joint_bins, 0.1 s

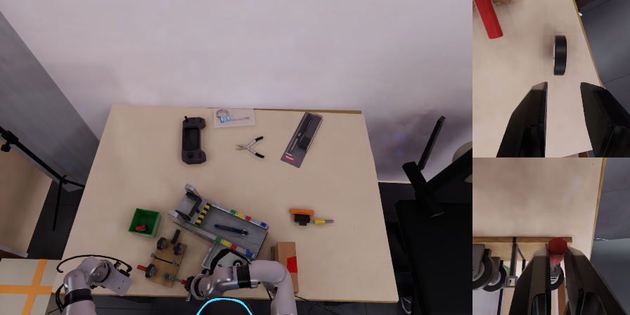R joints -85 -11 78 -6 -82 -46 34, 172 146 42, 14 57 -81, -97 23 -1, 12. L joints -31 108 -47 24 -5 -51 -59, 168 373 91, -2 1 -100, -91 40 2, 27. Camera 67 -24 1099, 48 3 -88, 5 -100 -1

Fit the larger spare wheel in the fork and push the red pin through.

128 128 128 128 128 128 128 0 128 126 128 129 131 128 130 86
